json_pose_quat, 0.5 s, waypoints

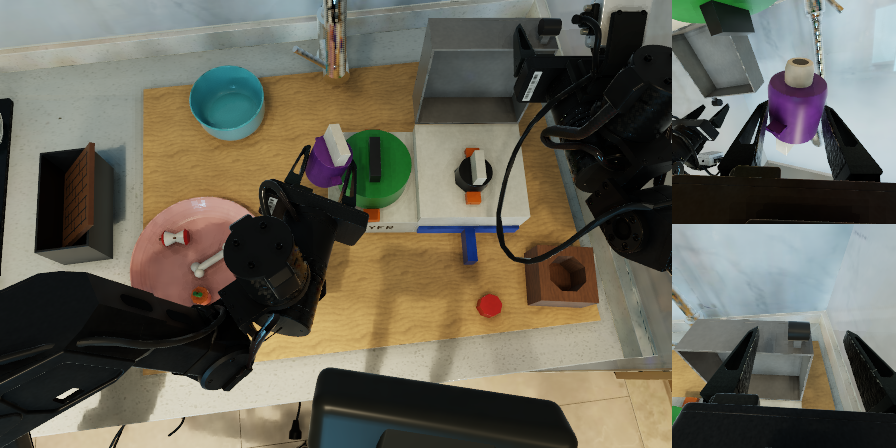R 597 -152 248, 96 13 -25, 13 -99 0, 75. L 434 81 209, 97 -9 -23, 15 96 24, 45. Camera 208 44 702, 30 4 -95, 13 -99 0
{"right": {"position": [0.597, -0.152, 0.248], "rotation": [0.043, -0.788, -0.051, -0.612], "gripper": 0.075}, "left": {"position": [0.434, 0.081, 0.209], "rotation": [0.619, 0.135, 0.772, 0.048], "gripper": 0.045}}

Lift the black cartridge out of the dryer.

{"right": {"position": [0.462, -0.114, 0.148], "rotation": [0.032, -0.870, -0.059, -0.488]}, "left": {"position": [0.434, 0.082, 0.208], "rotation": [0.618, 0.134, 0.773, 0.048], "gripper": 0.000}}
